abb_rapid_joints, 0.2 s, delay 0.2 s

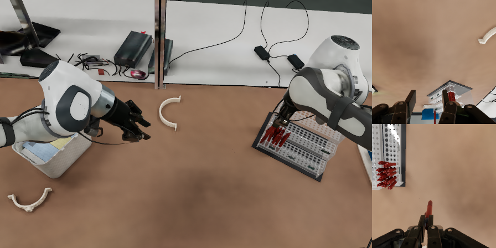R joints -2 -4 12 -116 9 113 123, 526 -398 339, -1 12 -99, -89 45 6, 8. L joints -8 13 -32 -112 -40 144 -100, 504 38 310, 4 -64 -77, 100 4 2, 44. Camera -10 -6 1097, 57 -9 -82, -3 -100 9
T_ROB_R: MoveAbsJ [-2.3,-3.8,11.8,-116.2,8.8,113.1,123.5], vmax, fine, tool0;
T_ROB_R: g_MoveTo 8.5;
T_ROB_L: MoveAbsJ [-8.3,13.3,-32.5,-112.0,-40.0,143.8,-100.4], vmax, fine, tool0;
T_ROB_L: g_MoveTo 44.1;

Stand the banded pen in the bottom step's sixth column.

T_ROB_R: MoveAbsJ [-4.5,-1.5,10.0,-112.0,0.5,110.8,126.8], vmax, fine, tool0;
T_ROB_R: g_MoveTo 0.3;
T_ROB_L: MoveAbsJ [-7.2,10.2,-32.7,-113.8,-41.5,140.9,-99.7], vmax, fine, tool0;
